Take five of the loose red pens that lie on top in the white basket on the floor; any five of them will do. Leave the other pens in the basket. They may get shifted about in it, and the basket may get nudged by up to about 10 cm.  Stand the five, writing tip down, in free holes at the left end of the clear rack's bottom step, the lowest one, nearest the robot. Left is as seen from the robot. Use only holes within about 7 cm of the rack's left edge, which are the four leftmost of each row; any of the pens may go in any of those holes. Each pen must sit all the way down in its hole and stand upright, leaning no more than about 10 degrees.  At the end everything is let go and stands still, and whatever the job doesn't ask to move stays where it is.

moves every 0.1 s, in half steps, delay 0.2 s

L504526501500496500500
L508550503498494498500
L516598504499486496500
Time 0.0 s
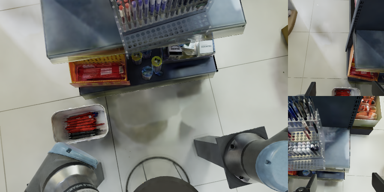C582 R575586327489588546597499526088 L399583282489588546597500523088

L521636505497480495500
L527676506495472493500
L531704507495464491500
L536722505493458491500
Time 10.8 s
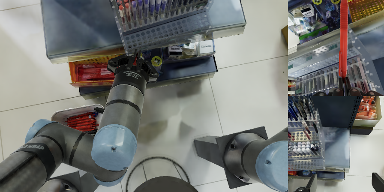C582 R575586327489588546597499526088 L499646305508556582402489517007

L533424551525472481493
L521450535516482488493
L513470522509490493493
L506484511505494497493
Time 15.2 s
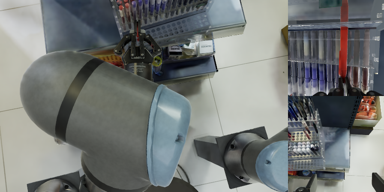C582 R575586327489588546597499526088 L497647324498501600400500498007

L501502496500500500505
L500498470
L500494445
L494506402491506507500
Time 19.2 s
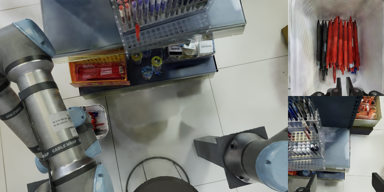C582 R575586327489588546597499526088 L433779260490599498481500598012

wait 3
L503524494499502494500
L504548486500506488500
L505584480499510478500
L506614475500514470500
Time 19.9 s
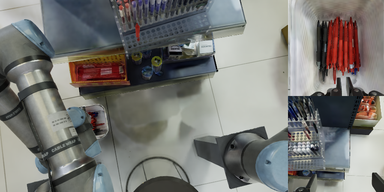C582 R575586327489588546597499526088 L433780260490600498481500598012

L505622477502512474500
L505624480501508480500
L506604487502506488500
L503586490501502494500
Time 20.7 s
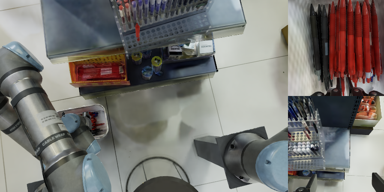C582 R575586327489588546597499526088 L433802256504600499487502599012

L502504500
hold
hold
L500496500
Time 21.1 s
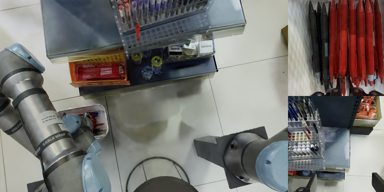C582 R575586327489588546597499526088 L434805256504600499487502599012

L500496500
L500496500
L500496500
L498496502
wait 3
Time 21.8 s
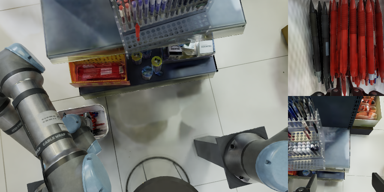C582 R575586327489588546597499526088 L434804256504600499487502599012

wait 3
L500506500
L502512502500500502500
L502516502
L502520500
L504520499
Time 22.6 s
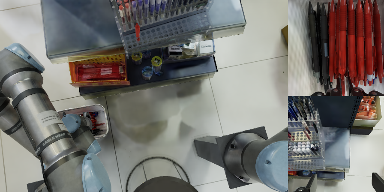C582 R575586327489588546597499526088 L433805256504600499487501599012

L503518496
L503514496
L503510496
L502508498498500500488
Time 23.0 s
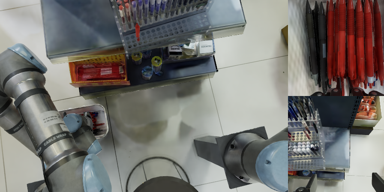C582 R575586327489588546597499526088 L433806256503600499487501599012

L502506498498500500488
L502504498498500500488
L502504498
L502502498500500500493
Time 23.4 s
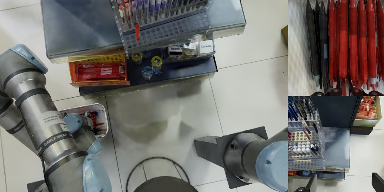C582 R575586327489588546597499526087 L434807256503600499487502599007

L502500498500500500493
L500500498500500500493
L500474498
L500448498
L507398505500498498493
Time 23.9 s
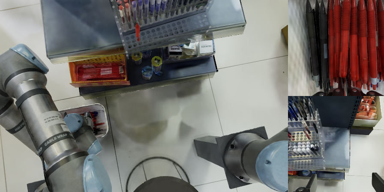C582 R575586327489588546597499526088 L434808256503600498487502599007

L510356516502494498493
L514314526503490496493
L517286535503486496493
L526270542503484494493
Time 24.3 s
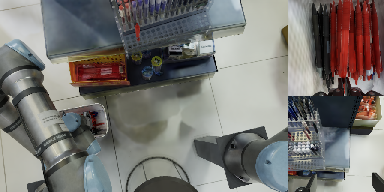C582 R575586327489588546597499526088 L434796257504600498486502599007

L534264547503484494493
L555266554505484495493
L574272559507482495493
L592278562507480495493
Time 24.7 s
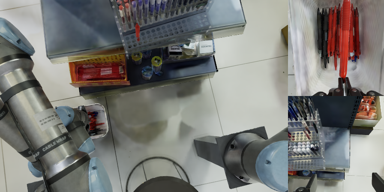C582 R575586327489588546597499526088 L437772262506600500480501598007

L604284564509478495493
L610288562509478493493
L614292561511478494493
L617294559511478494493
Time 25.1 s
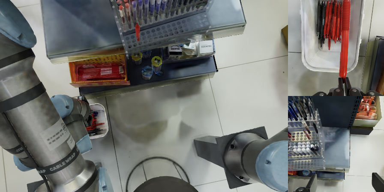C582 R575586327489588546597499526088 L448742271508600504471499596007

L619296560511478494493
L619296558511480494493
L617296557511482496493
L617296557516476490493
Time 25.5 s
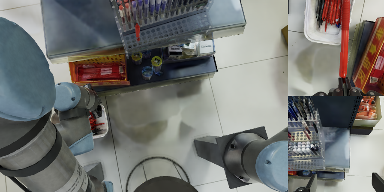C582 R575586327489588546597499526088 L460721278509599508463496593007

L617296557522472487493
L610308552531460478493
L602320549541450472493
L593336544548444464493
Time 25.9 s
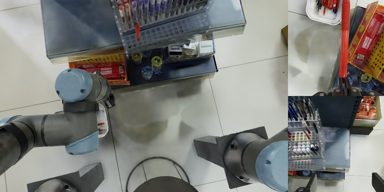C582 R575586327489588546597499526088 L473697286512598515454492589007

L585350541552440461493
L577362538554438459493
L572370535554436459493
L569374536556436460493
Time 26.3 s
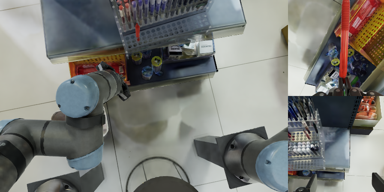C582 R575586327489588546597499526088 L485677292518591536435483574007

L565376538556436460493
L565376542556436460493
L564378544554436459493
L565370554555436457493
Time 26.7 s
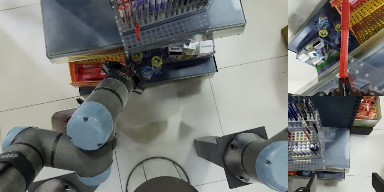C582 R575586327489588546597499526088 L493662297518577561415481549007

L566366562555436457493
L561370565550444463493
L555378569543450466493
L542402559534462475493
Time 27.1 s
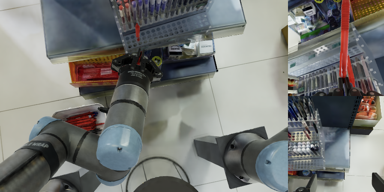C582 R575586327489588546597499526088 L502645305508556582402489517007

L531422549525472481493
L519450533516482488493
L511470520509490493493
L507484509505494497493
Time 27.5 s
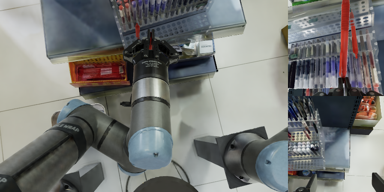C582 R575586327489588546597499526088 L507634312500544590400498501007

L503492505
hold
hold
hold
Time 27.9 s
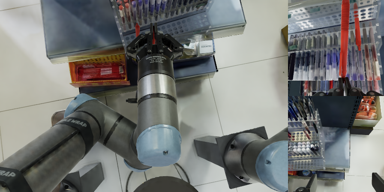C582 R575586327489588546597499526088 L508632313499542591400500499007

hold
hold
L485496508508502499493
L471492518516500498493
L450482523536500499493
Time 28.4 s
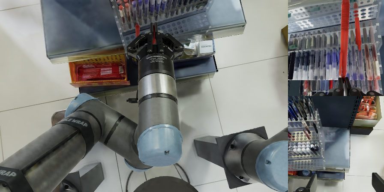C582 R575586327489588546597499526088 L508632314498542591400500498007

L432476524555500500493
L420476523567500500493
L414476520575500499493
L418488518567498500493
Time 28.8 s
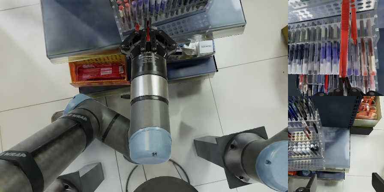C582 R575586327489588546597499526088 L502629317499527596400501499007

L425498517559498498493
L443512514540498500493
L460522514526500500493
L474528510516500500493
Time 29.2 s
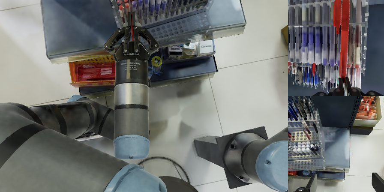C582 R575586327489588546597499526088 L494628319499503600400502499007

L485530506508500501493
L492532503
L496532501
L498534502
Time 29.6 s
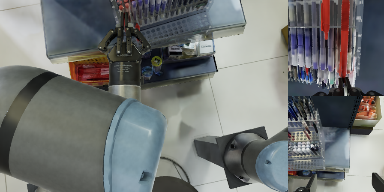C582 R575586327489588546597499526088 L490631321499494600400502499007

L500538502
L500546500
L500554500
L500556500
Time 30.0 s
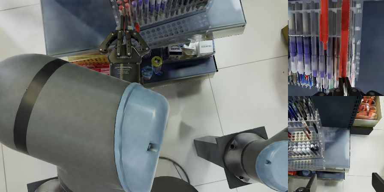C582 R575586327489588546597499526088 L489636321499494600400502499007

L500558500
L500550500
L498542500
L498532500
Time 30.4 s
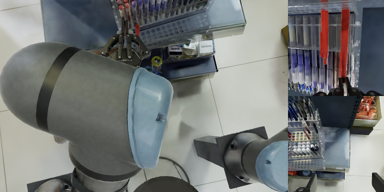C582 R575586327489588546597499526088 L489642321499494600400502499007

L498524500
L500514500
L500508500
L500504500
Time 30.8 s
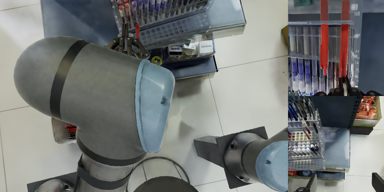C582 R575586327489588546597499526088 L489646321499494600400502499007

hold
hold
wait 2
L500500500500500500514
L500502500500500500506
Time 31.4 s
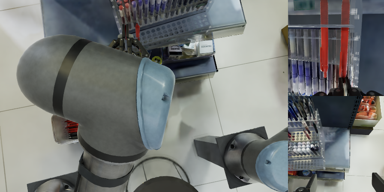C582 R575586327489588546597499526087 L489647321499494600400502499007

L500502498500500500505
L501502496500500500506
L500498472
L501496450
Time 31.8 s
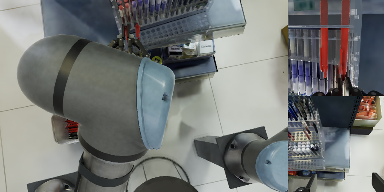C582 R575586327489588546597499526088 L489647321499493600400502499013

L499504409493504507500
L498514376484506514500
L494538378468514526500
L488560387456520536500
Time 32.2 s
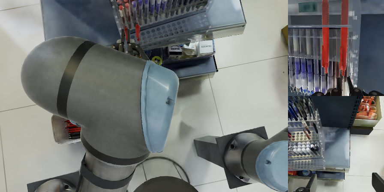C582 R575586327489588546597499526088 L489647314499495600400500499012

L486578413445524545500
L483588435440526550500
L483592451436528551500
L481594461434528553500
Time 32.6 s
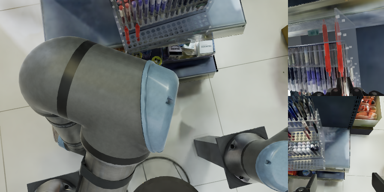C582 R575586327489588546597499526088 L488653302506511599401488507012

L481594467434530553500
L480594469434530553500
L476596470434530551500
L474598472434532551500
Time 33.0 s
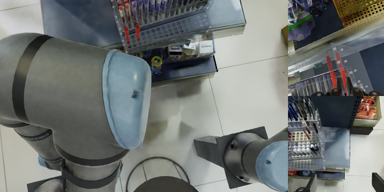C582 R575586327489588546597499526088 L486666297511542590409468526012

L468606471432532551500
L464612469432532551500
L451636465439532546500
L439656461444530538500
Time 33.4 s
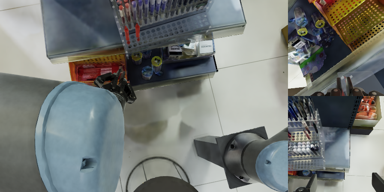C582 R575586327489588546597499526088 L483677295510565575420461545012

L426678455451530531500
L416696449454530526500
L409706444454532524500
L403708442454534524500
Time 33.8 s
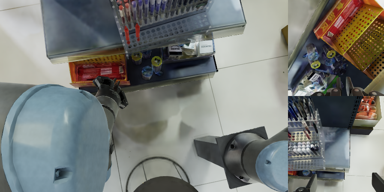C582 R575586327489588546597499526088 L475698290506584554435462566012

L400710439452538523500
L398708437448540523500
L395706432448542525500
L396706426446542524500
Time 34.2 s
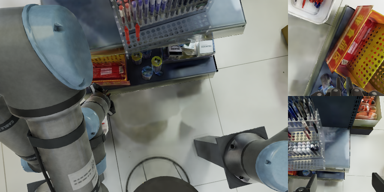C582 R575586327489588546597499526087 L463723283503593536450470581012

L392704422448540525500
L393702418450538523500
L395692414455534520500
L399682415461530517500
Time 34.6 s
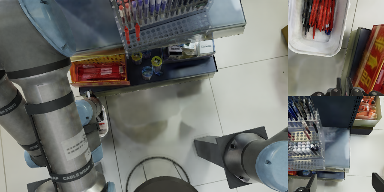C582 R575586327489588546597499526087 L452745276498598518465483592012

L413658421470522512500
L422638428478516509500
L440606443487510506500
L454582455493506503500
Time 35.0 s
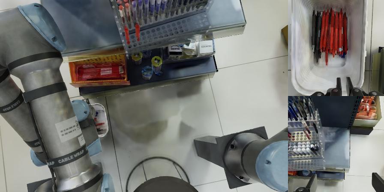C582 R575586327489588546597499526087 L439769266491600501479498598012

L470552469
L483532481
L489516490
L495508495
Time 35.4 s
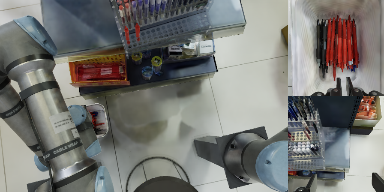C582 R575586327489588546597499526087 L434778261490599498481500598012

L496504497
hold
hold
hold
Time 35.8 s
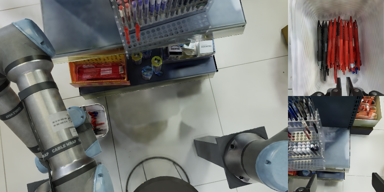C582 R575586327489588546597499526087 L433779260490599498482500598012

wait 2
L507518505503500494500
L513536508506500487500
L524568516513500469500
L531592521518500456500
L533608521519502454500
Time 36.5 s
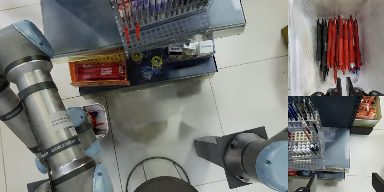C582 R575586327489588546597499526087 L434782260493600499482499598012

L531614521518502456500
L524608516513502468500
L519598511509500479500
L511580506504500488500
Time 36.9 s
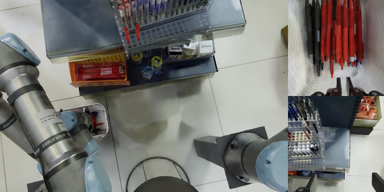C582 R575586327489588546597499526087 L437793263510599506482496598012

L508564503
L504544501
L502528500
L502516500
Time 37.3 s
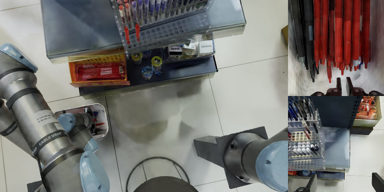C582 R575586327489588546597499526087 L439804264516598508481495598012

L502508500
hold
hold
hold
